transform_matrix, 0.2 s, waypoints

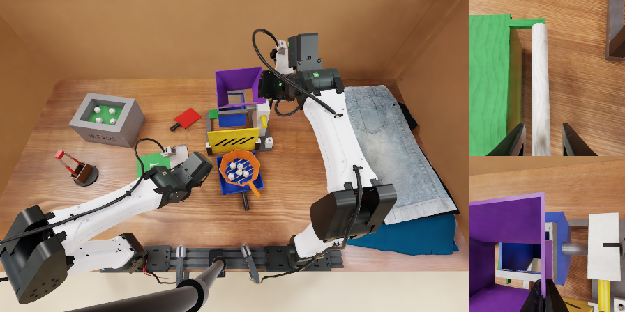R 433 -131 305, 61 42 -67, 20 -90 -39, 2. L 255 111 106, 60 14 -79, 23 -97 0, 26. Camera -48 -50 805, 46 0 -89, 0 -100 0
right matrix: 0.770 0.197 0.607 0.433 -0.103 -0.900 0.423 -0.131 0.630 -0.388 -0.673 0.305; gripper: 0.002
left matrix: 0.769 0.232 0.595 0.255 0.184 -0.973 0.142 0.111 0.612 0.000 -0.791 0.106; gripper: 0.026

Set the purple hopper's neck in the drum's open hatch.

right matrix: 0.775 0.213 0.595 0.441 -0.128 -0.869 0.477 -0.114 0.619 -0.446 -0.646 0.299; gripper: 0.000
left matrix: 0.755 0.250 0.606 0.258 0.187 -0.968 0.166 0.114 0.628 -0.012 -0.778 0.108; gripper: 0.027
